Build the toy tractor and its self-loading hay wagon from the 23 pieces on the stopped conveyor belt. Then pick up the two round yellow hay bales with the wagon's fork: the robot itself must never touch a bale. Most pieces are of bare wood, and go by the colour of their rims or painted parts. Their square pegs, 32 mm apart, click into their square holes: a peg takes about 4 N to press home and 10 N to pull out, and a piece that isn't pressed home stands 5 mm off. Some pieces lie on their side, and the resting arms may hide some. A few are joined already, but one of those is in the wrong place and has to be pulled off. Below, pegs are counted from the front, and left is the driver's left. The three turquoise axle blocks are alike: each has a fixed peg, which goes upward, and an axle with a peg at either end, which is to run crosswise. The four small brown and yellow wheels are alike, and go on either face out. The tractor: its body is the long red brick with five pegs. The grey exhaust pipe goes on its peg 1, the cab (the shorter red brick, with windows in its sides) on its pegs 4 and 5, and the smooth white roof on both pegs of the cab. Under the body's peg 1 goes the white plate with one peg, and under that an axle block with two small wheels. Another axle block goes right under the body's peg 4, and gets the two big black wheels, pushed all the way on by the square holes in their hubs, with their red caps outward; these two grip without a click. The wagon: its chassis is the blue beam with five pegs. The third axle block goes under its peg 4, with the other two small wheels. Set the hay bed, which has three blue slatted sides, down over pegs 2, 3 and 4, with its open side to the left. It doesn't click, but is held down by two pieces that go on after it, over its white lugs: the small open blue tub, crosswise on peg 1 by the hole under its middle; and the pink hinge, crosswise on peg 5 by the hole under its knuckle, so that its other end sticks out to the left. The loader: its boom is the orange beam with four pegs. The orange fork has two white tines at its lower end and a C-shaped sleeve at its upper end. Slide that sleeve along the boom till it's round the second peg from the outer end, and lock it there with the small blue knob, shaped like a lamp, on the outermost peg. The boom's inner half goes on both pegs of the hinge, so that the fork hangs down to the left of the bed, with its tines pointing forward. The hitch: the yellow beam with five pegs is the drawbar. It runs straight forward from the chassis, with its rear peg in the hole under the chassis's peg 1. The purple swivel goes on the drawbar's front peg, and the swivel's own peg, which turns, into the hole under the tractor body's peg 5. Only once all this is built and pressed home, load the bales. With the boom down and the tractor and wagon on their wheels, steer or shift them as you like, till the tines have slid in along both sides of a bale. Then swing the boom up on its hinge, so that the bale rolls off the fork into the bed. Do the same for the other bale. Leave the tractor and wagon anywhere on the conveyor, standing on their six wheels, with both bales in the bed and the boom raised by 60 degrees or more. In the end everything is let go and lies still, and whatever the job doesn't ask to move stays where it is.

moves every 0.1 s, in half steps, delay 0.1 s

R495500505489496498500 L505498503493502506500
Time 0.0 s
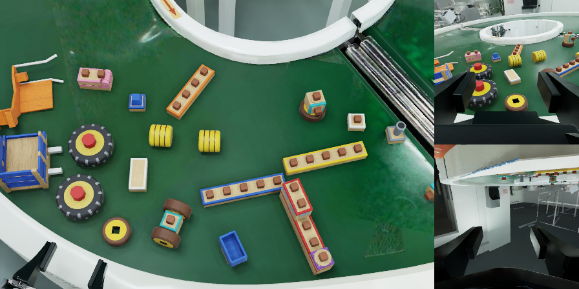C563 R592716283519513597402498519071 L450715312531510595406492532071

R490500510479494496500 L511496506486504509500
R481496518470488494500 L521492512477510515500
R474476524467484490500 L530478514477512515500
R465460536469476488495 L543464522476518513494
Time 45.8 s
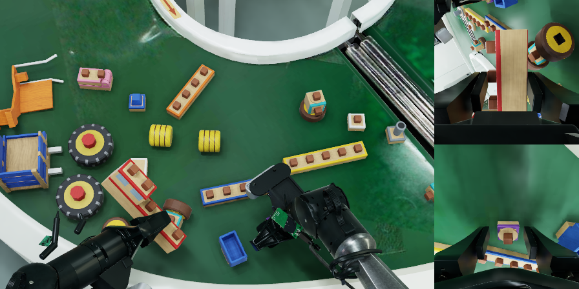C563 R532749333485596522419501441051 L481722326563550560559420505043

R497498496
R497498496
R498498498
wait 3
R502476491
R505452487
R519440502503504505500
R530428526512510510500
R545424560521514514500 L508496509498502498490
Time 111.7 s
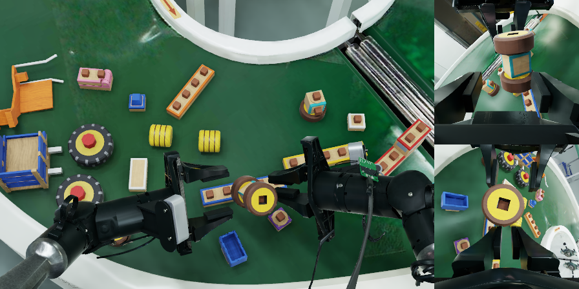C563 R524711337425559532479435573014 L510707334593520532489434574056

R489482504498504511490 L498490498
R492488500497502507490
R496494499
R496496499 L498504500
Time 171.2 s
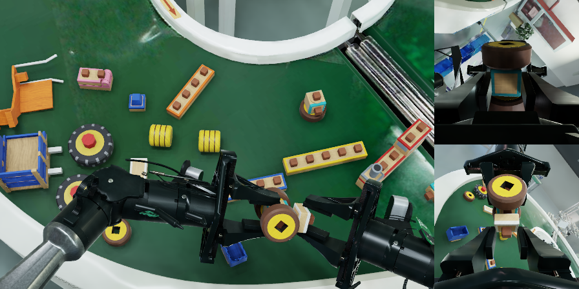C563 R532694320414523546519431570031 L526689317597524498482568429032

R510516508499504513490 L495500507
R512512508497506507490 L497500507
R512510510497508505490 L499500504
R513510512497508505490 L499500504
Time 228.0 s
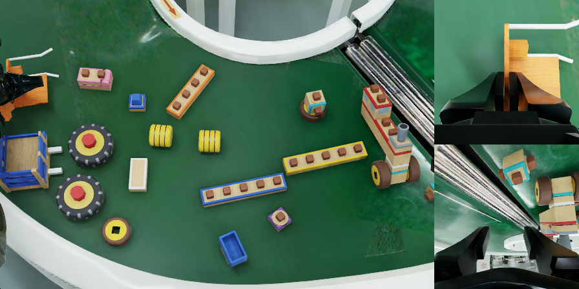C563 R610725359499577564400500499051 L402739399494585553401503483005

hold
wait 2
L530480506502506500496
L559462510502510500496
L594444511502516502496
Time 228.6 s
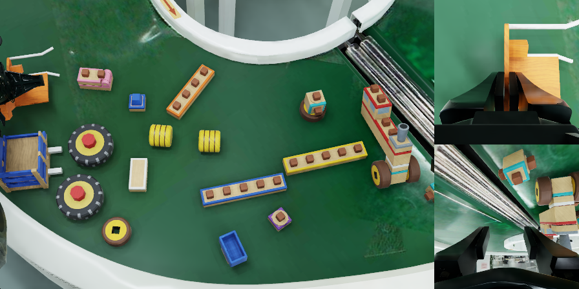C563 R610725359499577564400500499051 L404737400494585553401503484005

L612436508502518502496
L628436498500522502496
L636438488498522502496
L642444477496524503496
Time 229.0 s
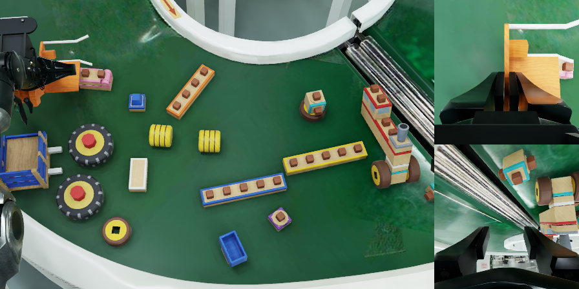C563 R610725359499577564400500499051 L423727401500584555400502496005

L646450468495526505496
L646460456493526507496
L644468448491526508496
L643478440492526510496
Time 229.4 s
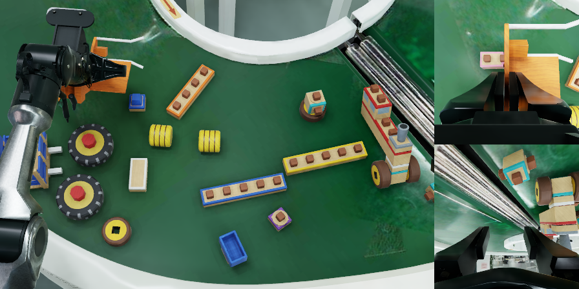C563 R610725359499577564400500499051 L449717396506585553401500512005

L640484434490528510496
L636494429490528512496
L635502423491526514496
L632512420493524514496
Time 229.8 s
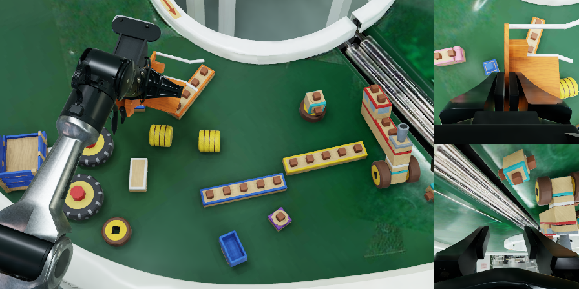C563 R610725359499577564400500499051 L475713385511587548404496529005

L632518420495524513496
L629526420497522513496
L627534423497522513496
L625546423496518511496
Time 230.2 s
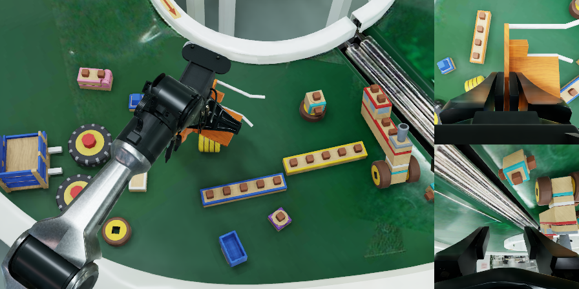C563 R610725359499577564400500499051 L500712371514588545410493543005

L623558424496516511496
L622566428498514509496
L623568432501512504496
L624570440502510500496
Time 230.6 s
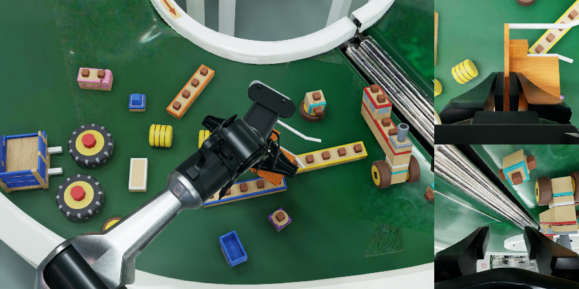C563 R610725359499577564400500499051 L523719356518589542416491553005

L627568443505508493496
L624568446504506491496
L618566449505506487496
L603560456503504487496
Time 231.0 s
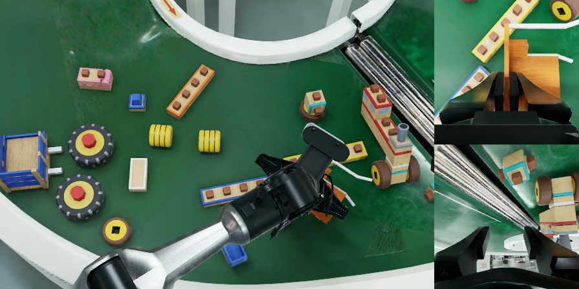C563 R610725359499577564400500499051 L545729344525588541419496558005

L589552465503502487496
L576544472503500487496
L566538474503500487496
L541524490505500493496
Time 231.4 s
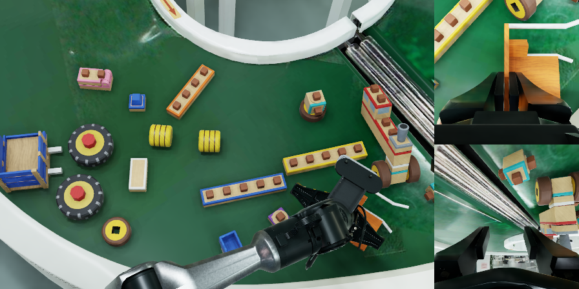C563 R610725359499577564400500499051 L560737335533586540419503559005

L519512502505500497496
L502502512506500501496
L499498516506500501496
L497498517506500501496
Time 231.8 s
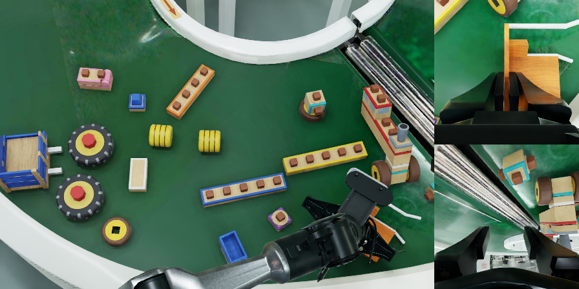C563 R610725359499577564400500499051 L565740332535585540420506559005

L497500517507500503496
L497502513
L496502511
L497500507
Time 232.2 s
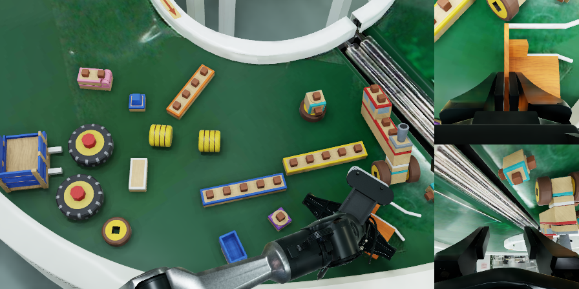C563 R610725359499577564400500499051 L565740333535584541420504560005

L497500505
hold
hold
hold
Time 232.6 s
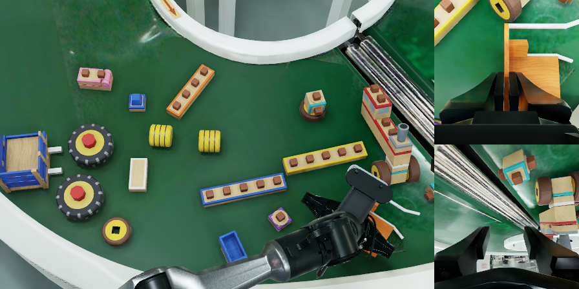C563 R610725359499577564400500499051 L564740334534584542420503559005

hold
L501510496504502497496
L501518496507504494496
L501528494505504495496
L503528493
L504514497
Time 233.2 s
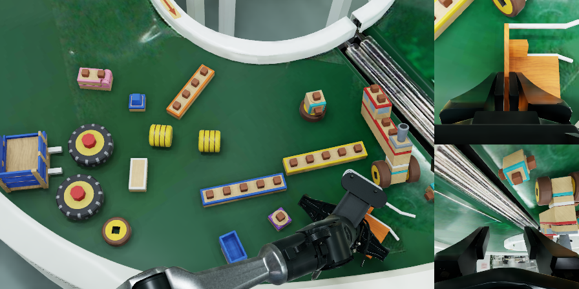C563 R610725359499577564400500499051 L564744334536582544420503560005

L502504502501500496496
L500506500
L500512498
L499512494
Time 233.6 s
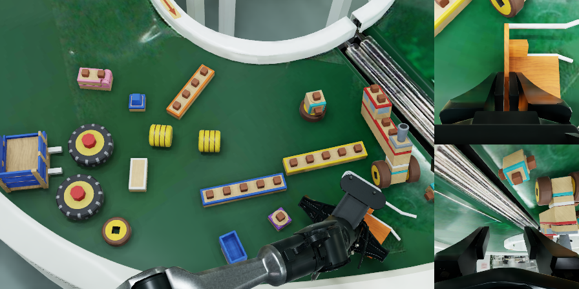C563 R610725359499577564400500499051 L565745335538581544421504561005

L499512494
L497512495
L497512495
L496512493
L496512493
L497512495
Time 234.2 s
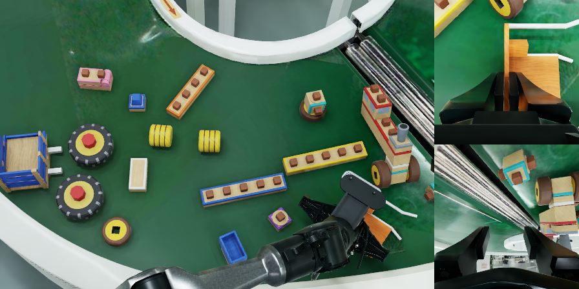C563 R610725359499577564400500499051 L565745335539581545421505561005

L497510495
L497510496
L495510497
L495510497
L495510497
L496508499
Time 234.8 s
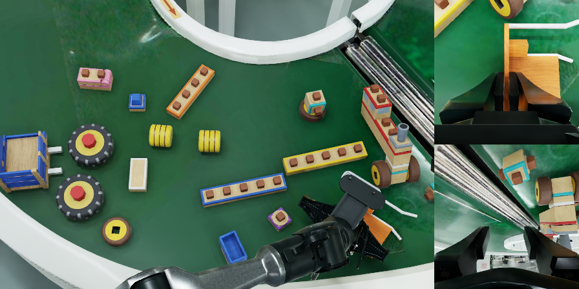C563 R610725359499577564400500499051 L565745335539580545421505561005

L496508499
L496508499
L496508499
L498508498
L496506499
L496506499
L498506498
L498506498
L498506498
L498506498
L498504500
L498506498
L498504500498500502521
L498504500498500502521
L500498500500500500514
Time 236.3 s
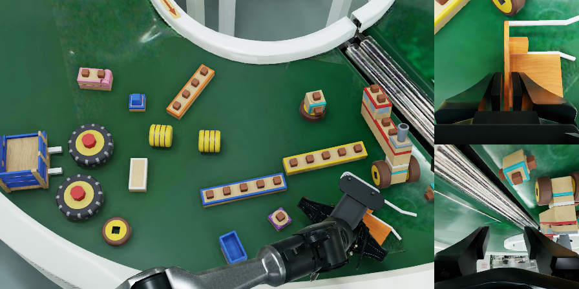C563 R610725359499577564400500499051 L564746335538581544420504560016

hold
hold
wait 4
R498510490498492500500 L493482487
R496522480494482501500 L483464477
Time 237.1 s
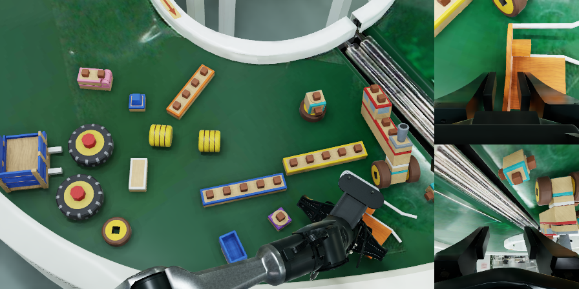C563 R610725359499577564400500499051 L564746335538581544420504560024

R494532469494470501487 L471452490500496500500
R489540457492464502487 L466436511502492498500
R482540455496458501482 L456428554505484493500
R477536458500456502488 L449418588508480488500
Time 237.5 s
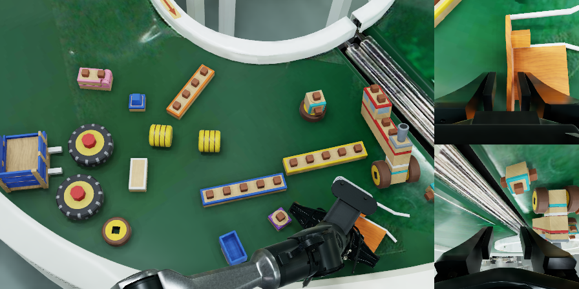C563 R610728356490577564401500485036 L558745332533584543419502559024

R474526463505458505494 L445428609507476486500
R473516467507462507500 L444444614508476488500
R474510471507466507500 L456462595508482488500
R472508475508470509500 L467472578508486488500
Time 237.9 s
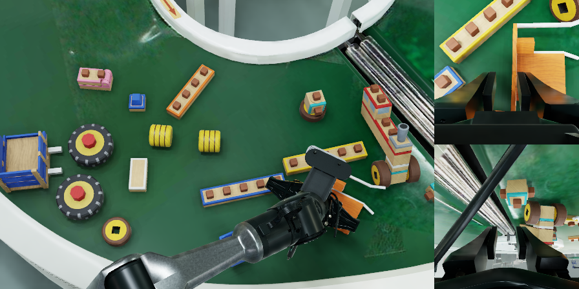C563 R610730352479574564406503466027 L548742346527584546412502548024

R471506479504478509500 L487472554508492490500
R472508481500486510500 L503466536508496490500
R470510484497490513500 L511462524510500490500
R472508483495492513500 L513456522510500488500
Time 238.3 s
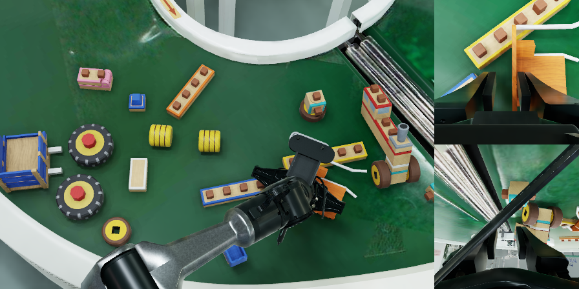C563 R610730351476571566409507460027 L543744352524585547410502543024

R472506485495492513500 L513452522510500488500
R472506485495492513500 L513452522510502488500
R477506486496494511500 L514454518510502488500
R484504491497496507500 L511462516508502490500
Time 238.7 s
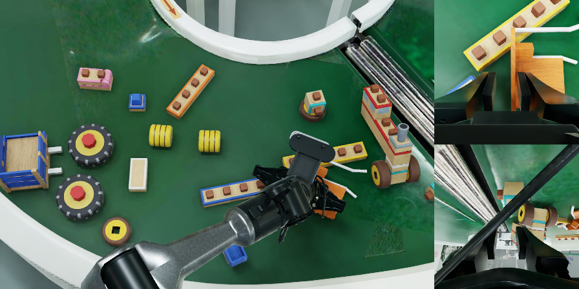C563 R608731350473571565409504458027 L544743352526584548410503543024

R491502496 L506474511507500494500
R496500499 L503488505
L500496502
hold
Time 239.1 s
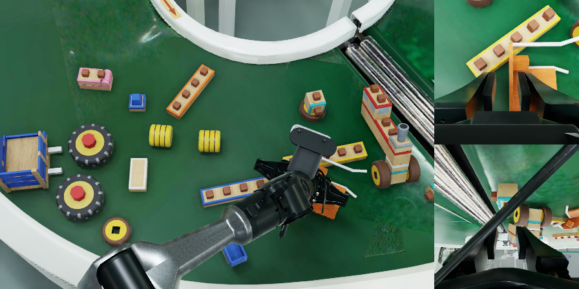C563 R607731349470571564410501457027 L545739354529581550410505543024

hold
hold
R492518502498498502500
R484538503498496502500
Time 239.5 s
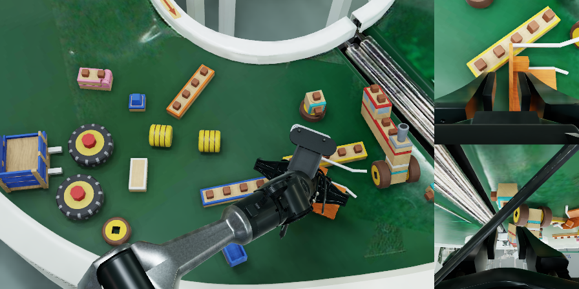C563 R606731349470571564410501457027 L545739354529581551410505543024

R485546505
R487548507
R500532512
R513518512502504498500
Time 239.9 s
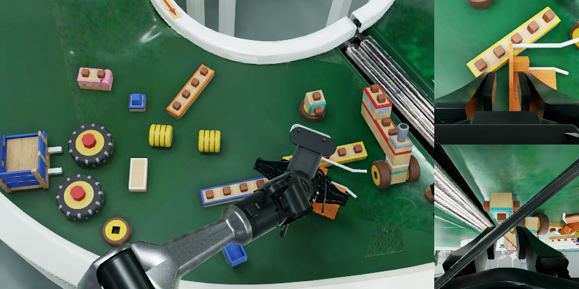C563 R604737349468571563411499455027 L545739354529581551410505543024

R510510508
R509504506
R507502505
R507502505
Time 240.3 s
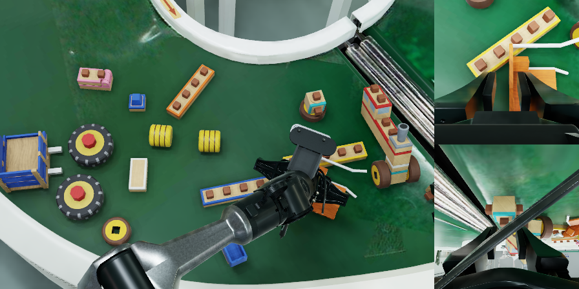C563 R605739350468571563410500456027 L545739354529581551410505543024

R507502505500502498473
R505502503500502498473
R505502503502502498488
R505500503502502498489
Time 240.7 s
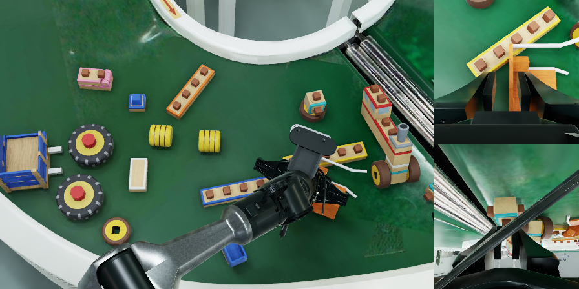C563 R605739350469571563410500456013 L545739354529581551410505543024

R505500503500500498489
R496480503
R493460504502496500490
R490450502
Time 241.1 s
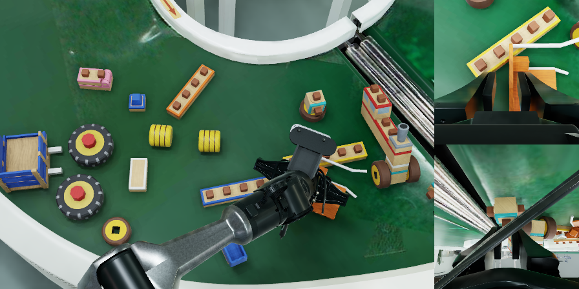C563 R606738351470571564410501457013 L545739354529581551410505543024

R487446499502496500490
R491456496500498500490
R494470493498500502490
R494482493
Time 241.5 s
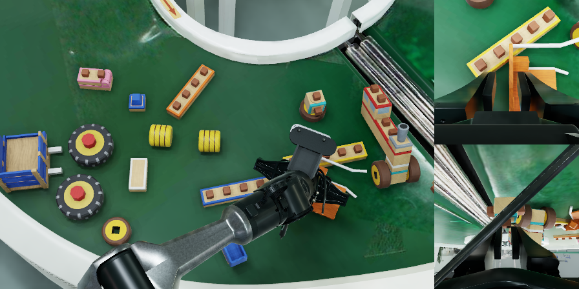C563 R606732351470571564410502456013 L545739354529581551410505543024

R495486495
R497486496
R497486496
R497486496
R497486496
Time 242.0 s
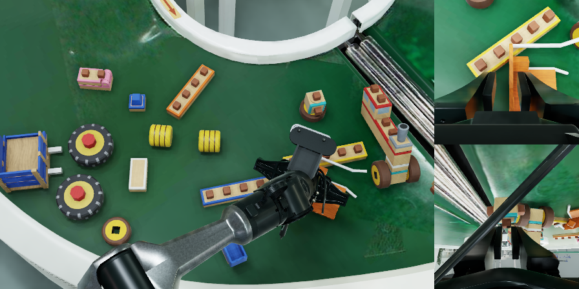C563 R606732351470571563410501456013 L545739354529581551410505543024

R500490498
R500494498
hold
hold
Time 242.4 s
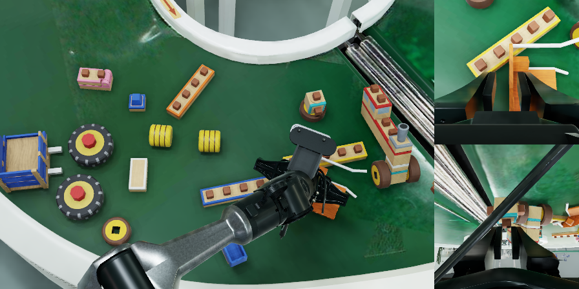C563 R606731350469571564410501456013 L545739354529581551410505543024

hold
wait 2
R491484498499506506490 L500478500
R482468493497510515490 L500454500
R468448492497514523490 L500434498
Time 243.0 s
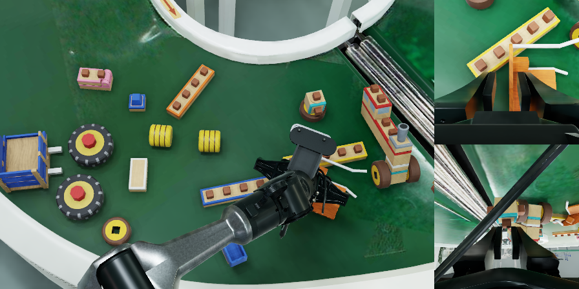C563 R605729350469570564409499458013 L545738354529581551410505543024

R456436493495514527490 L497426496
R441424500498510529490 L492426502507508496500
R431418502502506530490 L489430508517516494500
R420418506504500530490 L490432512531524490509
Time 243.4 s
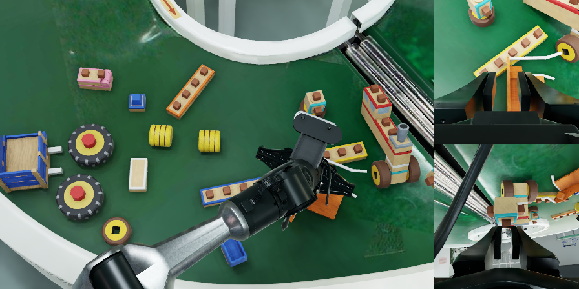C563 R599718349465567566407485466013 L545726355531579553411505545024

R412420508506496529490 L493434516540532486509
R404424512508494529490 L498440509546538484517
R398428511508490529490 L504444501548542484513
R396440509508488529490 L509452486548546484518
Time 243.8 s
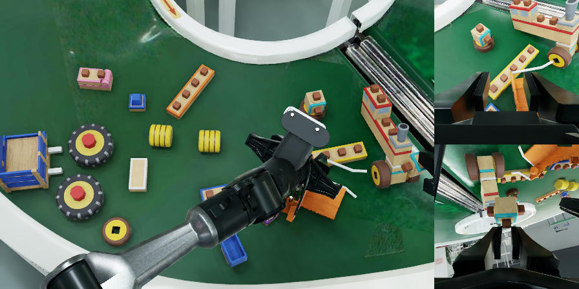C563 R585705350454559566411473463013 L543716356546565561420500560041

R393448508506488529490 L511456475545548482513
R397462505504488528490 L511460465543548481508
R400472502503488526490 L510462459541548479500
R410484498501490522490 L508464458537542480500
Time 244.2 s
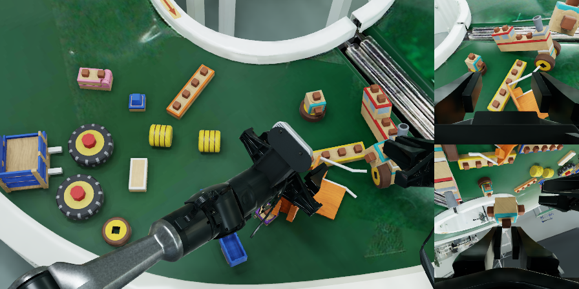C563 R568697350442551564418463455013 L542709351566546559438489578057

R418494497496494521490 L506466458530538479500
R432506496494496520490 L503468465525532481500
R442510498493498518490 L500472469519526482500
R468508503497502513490 L502482481509516486500
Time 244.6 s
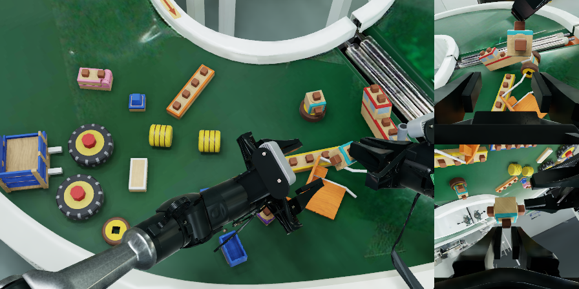C563 R555696348434546559425455451013 L541704344581531550455478587057

R485506507498504509490 L507490494502506489500
R496504509499504506490 L509496502498502490500
R498504509499504504490 L507500507496500493500
R497504507499504504490 L507500507496498491500
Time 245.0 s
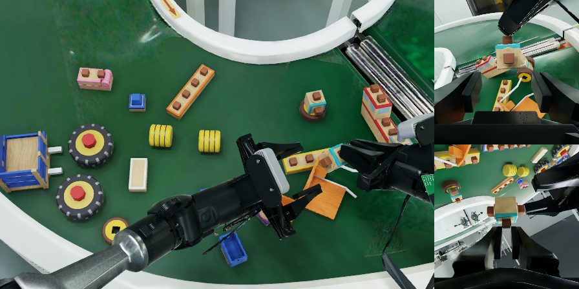C563 R552696348432545558426453451013 L541702342585526546460475588057

R498504509499504506490 L506500509494498491500
R497504507 L506502507494498493500
R497504505 L505506505495498497500
R498506502 L503506505
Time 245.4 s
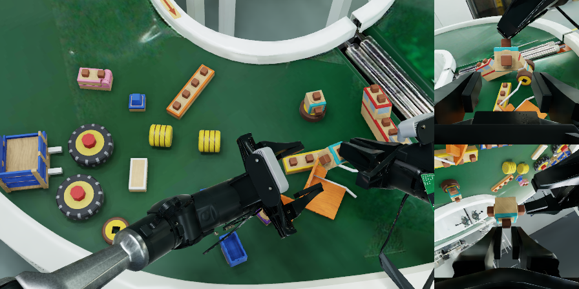C563 R552696348433543560427451453013 L542702342585525546459476588057

R500506502 L503502504
R500506500
R500504500 L502494500
L502494500
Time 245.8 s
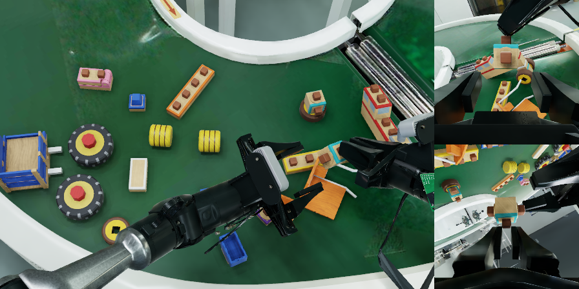C563 R552696349433543560426451453013 L542703343585525547458478588057

L502494500
hold
hold
hold
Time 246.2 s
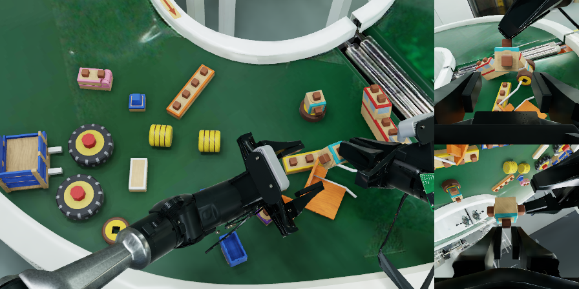C563 R552696349433543560426452453013 L542702343585525547458478588057

hold
L520498506502502500500
L541498512502504500500
L548502515
L546508513
L527518513
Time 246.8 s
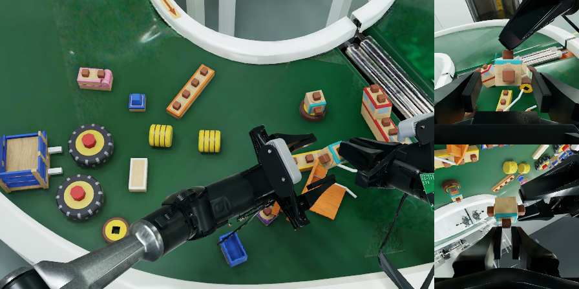C563 R552696349433543560426452453013 L548701346586522546459477588057

L513522514497498505500
L504518507
L498508502
hold
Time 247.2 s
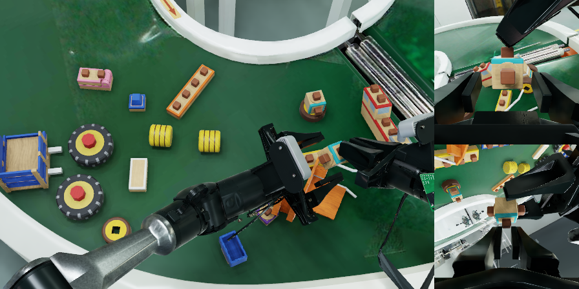C563 R552696349433543560426452453013 L550705348585524546459477588057

hold
L498498498500500500460
L498498498500500500460
L498498500500500500460
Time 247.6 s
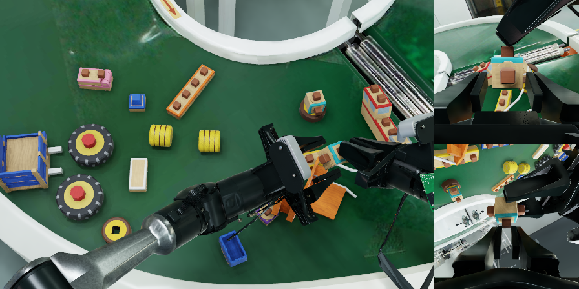C563 R552696349433543560426452453013 L550705348585524546459477588037

L498498500500500500470
L498498500500498500470
L500498498500500500470
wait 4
R500500500500500500522
R500500500500500500522
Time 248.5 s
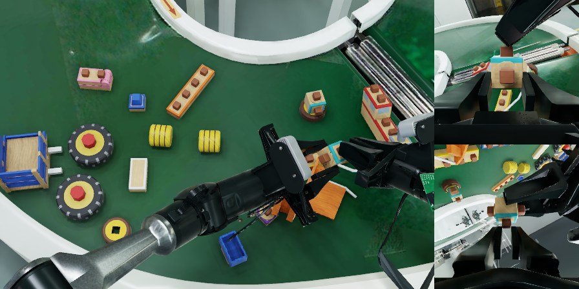C563 R552696349433543560426452453015 L550705348585525546459477588031

R500500500500500498515
hold
hold
hold
hold
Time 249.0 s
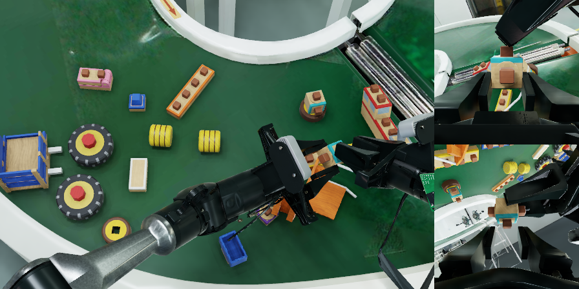C563 R552697349433544560426452453033 L550705348585525546459477588031

R516490487
R531480471
R549492480501506494500 L498500498498498498490
R556512495500512490500 L496500499495498495490
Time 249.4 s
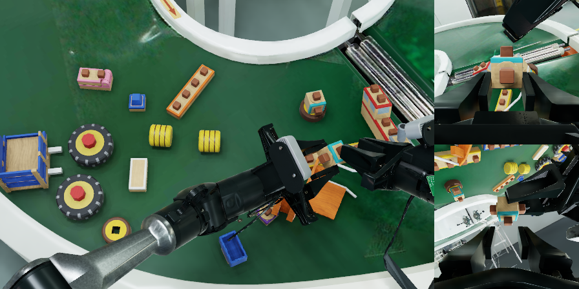C563 R555695347433544560426452453033 L550705348585525546459477588031

R570554522501524475513 L489498496485492489490
R585584546503532463513 L483496495478490480490
R602596559504538452518 L476492495472486473490
R608600559505538446513 L474490493469484470490
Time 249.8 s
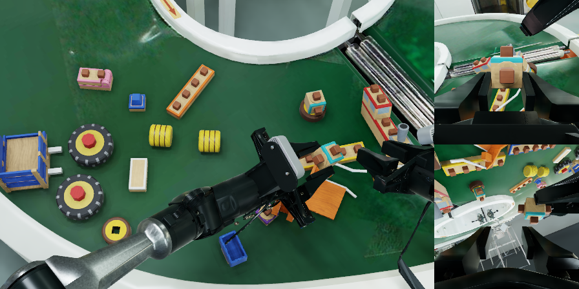C563 R565702350446551567416463461048 L547705347584524548454487588031

R601588546506532448506 L473490497470484472490
R596574537506528450500 L475490499472484471490
R579554527507522456500 L479490498476486474490
R570538520506516460500 L482492500481488477490
